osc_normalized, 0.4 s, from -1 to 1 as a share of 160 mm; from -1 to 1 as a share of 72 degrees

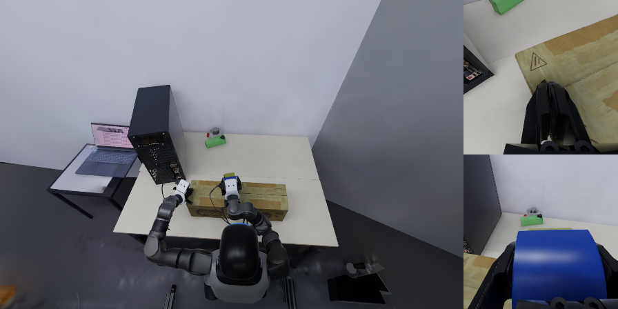R 356 51 287, 98 15 -14, 16 -99 5, 58. L 351 257 166, 75 -35 -57, -44 -90 -3, 3. Camera -127 14 1055, 64 4 -77, 5 -100 -1

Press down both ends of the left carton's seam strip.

[0.000, 0.000, 0.000, 0.000, 0.000, 0.000, 0.29, 0.092, -0.022, 0.258, 0.002, 0.013, 0.001, 0.93]
